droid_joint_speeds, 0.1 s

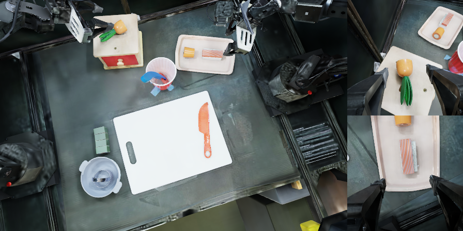R joints -53 -26 53 13 44 -34, 181 -289 110, 15 30 -94, 90 -43 0, 66. L joints 50 4 18 119 -33 -102, 318 66 204, 22 -79 -57, -96 -27 0, 57. Camera -120 -8 723, 19 -6 -98, -29 -96 0

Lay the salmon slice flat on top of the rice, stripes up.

done
